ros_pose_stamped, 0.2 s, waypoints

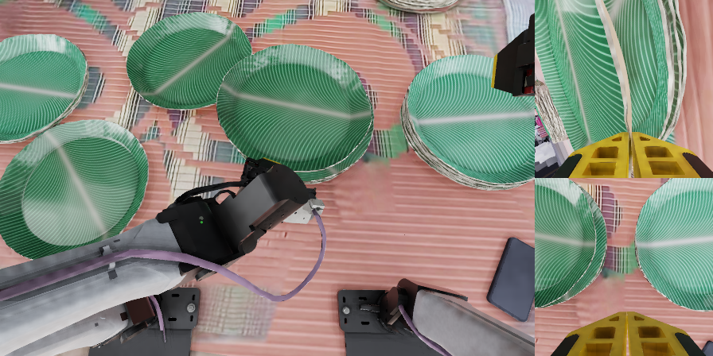R 279 -275 308, 48 0 -88, 1 -100 1, 0. L 242 -2 99, 74 -23 -63, -59 25 -77, 1. Camera 57 -7 557, 35 2 -94, 1 -100 -2
right_pose: {position: {x: 0.2786, y: -0.2745, z: 0.3078}, orientation: {x: 0.969, y: 0.008, z: 0.249, w: 0.003}}
right_gripper: {position: 0.0000}
left_pose: {position: {x: 0.2416, y: -0.0018, z: 0.0995}, orientation: {x: -0.513, y: 0.744, z: -0.335, w: 0.266}}
left_gripper: {position: 0.0015}

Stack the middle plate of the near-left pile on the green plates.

right_pose: {position: {x: 0.2782, y: -0.2753, z: 0.3076}, orientation: {x: 0.968, y: 0.006, z: 0.249, w: 0.004}}
left_pose: {position: {x: 0.2445, y: -0.0133, z: 0.0986}, orientation: {x: -0.504, y: 0.743, z: -0.362, w: 0.251}}
left_gripper: {position: 0.0000}
